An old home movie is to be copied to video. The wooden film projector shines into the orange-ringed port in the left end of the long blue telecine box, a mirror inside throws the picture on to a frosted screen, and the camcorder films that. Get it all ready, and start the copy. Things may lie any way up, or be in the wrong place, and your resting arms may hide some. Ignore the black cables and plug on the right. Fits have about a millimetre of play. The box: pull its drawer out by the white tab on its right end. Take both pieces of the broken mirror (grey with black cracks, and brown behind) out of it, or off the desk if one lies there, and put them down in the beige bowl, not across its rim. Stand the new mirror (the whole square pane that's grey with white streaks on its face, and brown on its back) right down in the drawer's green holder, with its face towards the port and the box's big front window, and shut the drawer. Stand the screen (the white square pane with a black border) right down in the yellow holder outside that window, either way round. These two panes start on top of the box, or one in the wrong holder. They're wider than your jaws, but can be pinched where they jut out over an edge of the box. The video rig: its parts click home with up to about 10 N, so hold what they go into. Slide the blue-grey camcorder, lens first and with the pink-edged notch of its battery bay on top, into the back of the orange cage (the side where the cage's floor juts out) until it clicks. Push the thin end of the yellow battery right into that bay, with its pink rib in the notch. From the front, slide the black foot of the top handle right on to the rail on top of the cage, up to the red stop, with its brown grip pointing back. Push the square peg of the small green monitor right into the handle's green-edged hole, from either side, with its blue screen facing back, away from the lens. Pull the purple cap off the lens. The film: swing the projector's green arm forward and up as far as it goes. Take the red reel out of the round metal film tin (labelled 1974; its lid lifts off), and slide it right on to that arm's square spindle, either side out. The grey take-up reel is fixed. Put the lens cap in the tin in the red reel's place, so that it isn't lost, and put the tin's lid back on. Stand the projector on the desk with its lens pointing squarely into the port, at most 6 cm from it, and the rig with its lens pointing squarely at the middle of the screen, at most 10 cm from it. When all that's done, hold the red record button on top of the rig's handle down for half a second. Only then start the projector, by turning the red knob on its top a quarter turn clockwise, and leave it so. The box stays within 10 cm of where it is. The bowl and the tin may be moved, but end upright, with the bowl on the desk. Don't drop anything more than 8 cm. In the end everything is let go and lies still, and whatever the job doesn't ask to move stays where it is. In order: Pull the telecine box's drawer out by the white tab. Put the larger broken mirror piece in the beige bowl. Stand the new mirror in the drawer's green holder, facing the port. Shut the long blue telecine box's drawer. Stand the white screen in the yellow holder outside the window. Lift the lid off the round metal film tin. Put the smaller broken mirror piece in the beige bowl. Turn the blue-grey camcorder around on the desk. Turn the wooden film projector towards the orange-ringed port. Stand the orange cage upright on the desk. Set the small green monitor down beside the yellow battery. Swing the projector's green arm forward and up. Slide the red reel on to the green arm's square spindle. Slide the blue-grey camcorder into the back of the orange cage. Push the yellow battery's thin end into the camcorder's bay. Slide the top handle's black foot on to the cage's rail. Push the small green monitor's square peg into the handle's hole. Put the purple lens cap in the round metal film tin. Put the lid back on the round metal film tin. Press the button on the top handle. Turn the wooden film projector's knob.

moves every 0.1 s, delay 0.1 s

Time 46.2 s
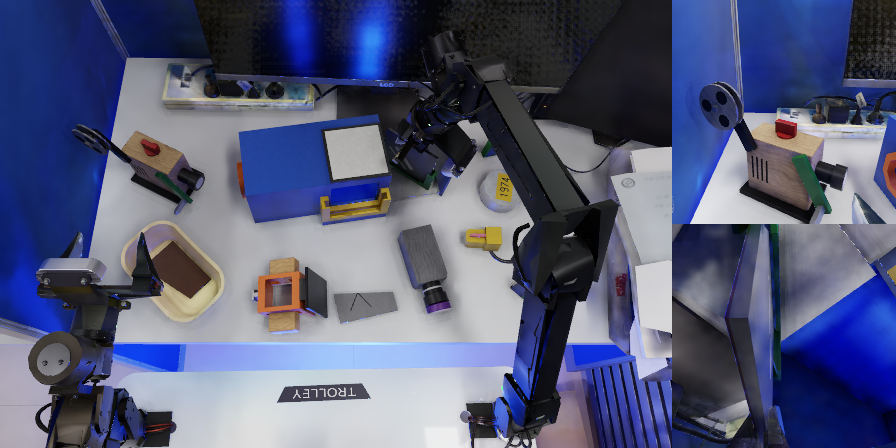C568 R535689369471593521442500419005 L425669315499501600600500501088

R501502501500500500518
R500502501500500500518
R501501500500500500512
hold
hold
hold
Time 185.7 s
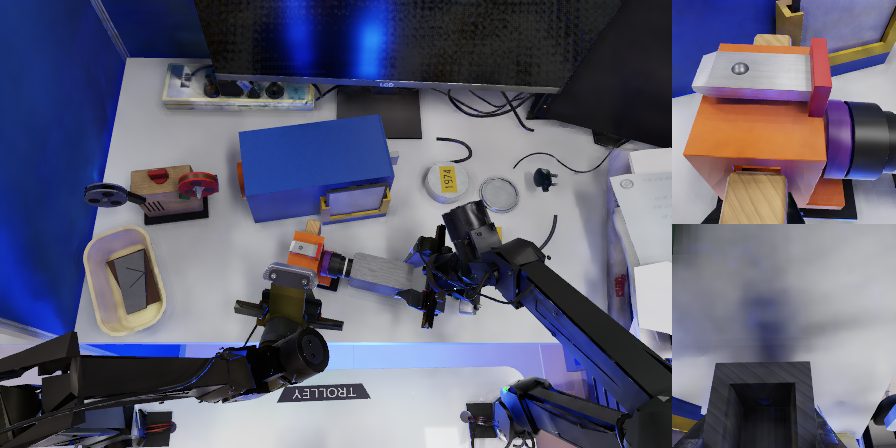C568 R532702308448585510478498402046 L494700308518549585598499480024

R495500505 L502500499
R495500505 L502500499
R494500505 L502500499
R495500505 L502500499
R495500505 L502500499
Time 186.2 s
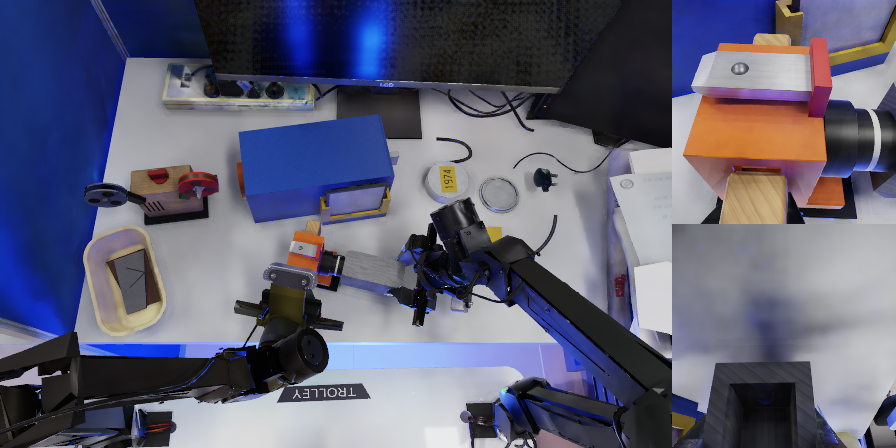C568 R529702309448585510479498402046 L494700308518549585598499480024

R493500505 L502500499
R491500506 L502500499
R491499506 L502500499
R491500506 L502500499
R491500506 L502500499
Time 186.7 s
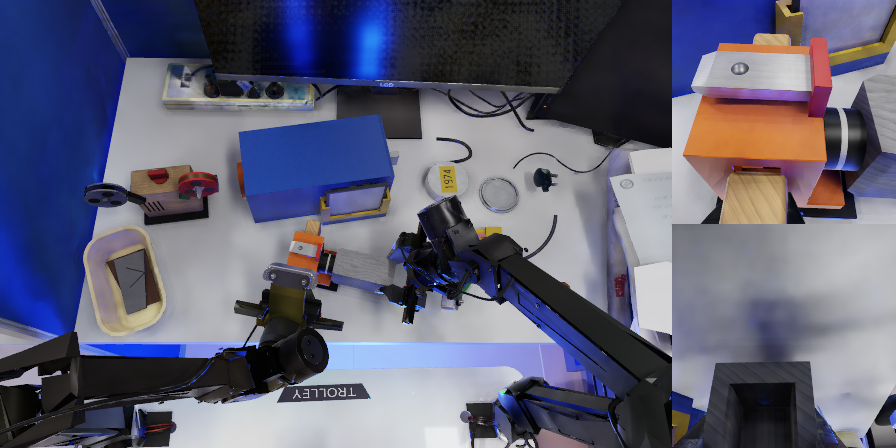C568 R525702309449585509479498402046 L494700308518549585598499480024

R491500506 L502500499
R491499506 L502500499
R491499505 L502500499
R493499505 L502500499
R494500505 L502500499
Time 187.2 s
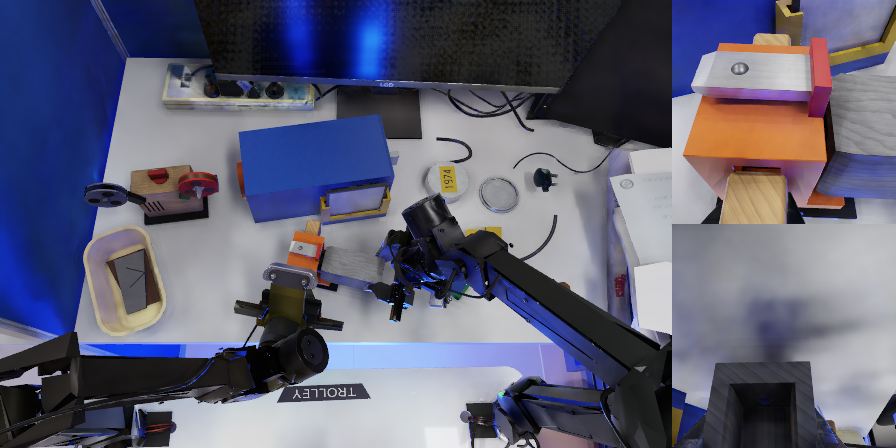C568 R521702310449585510478498402046 L494700308518549585598498480024

R495500505 L502500499
R494500506 L502500499
R493499506 L502500499
R491499506 L502500499
R490499507 L502500499
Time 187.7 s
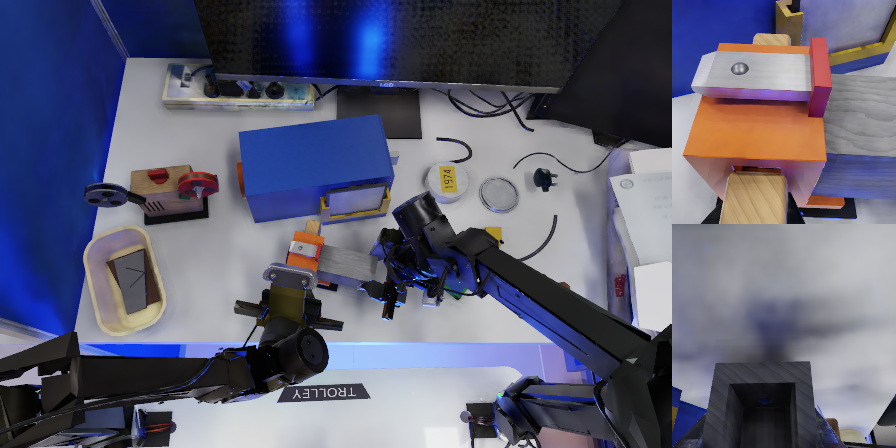C568 R518702311449586509478498402046 L494700308518549585598499480024

R488499507 L503500499
R488499505 L503500499
R488498504501499501490 L506500498499502499490
R488496504502499503490 L510500496498503498490
R488495504502498503490 L512500495497505497490
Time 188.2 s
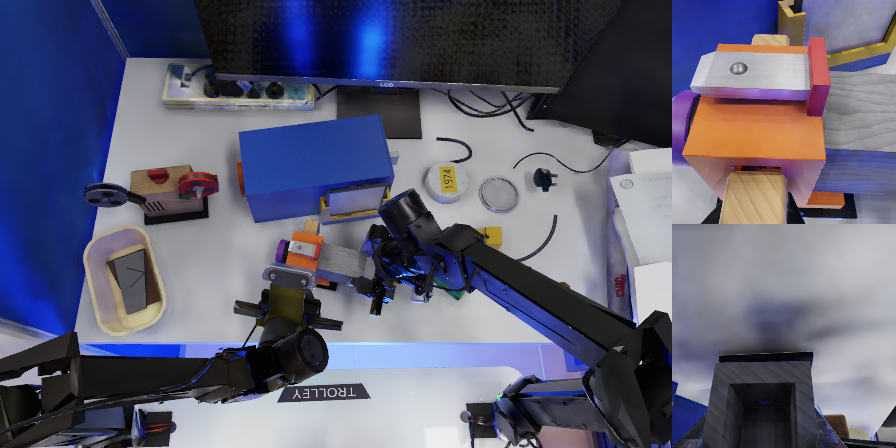C568 R514702312450586510478499402046 L494700308517549585598499481024

R489494504502498503490 L512500495497505497490
R488493504502498504490 L514500494497506496490
R486492504502498505490 L516500493496506495490
R483490505503498506490 L519500492496507495490
R484490505503498506490 L519500492496507495490
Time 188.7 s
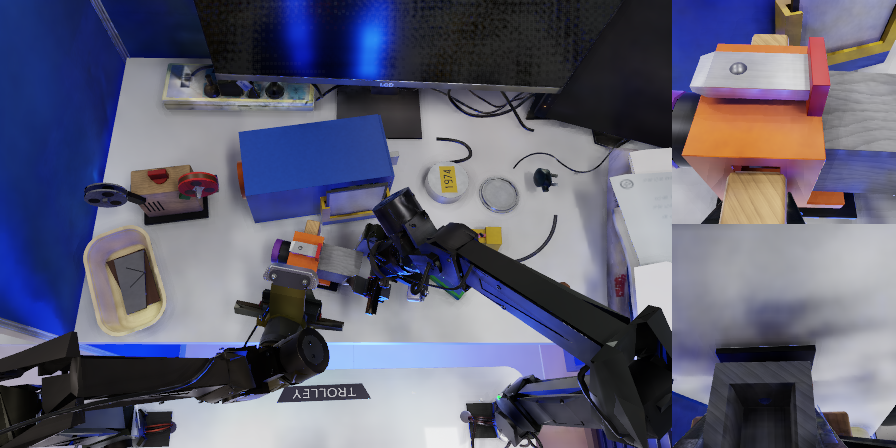C568 R512702313449585510479499402046 L494700308518550585598499480024

R482489505503498506490 L521500491495508494490
R479488506503497507490 L523499490495509493490
R478487506504497508490 L525499489495510493490
R480486505503497508490 L526499488494510492490
R480485505503497508490 L527499487494511492490
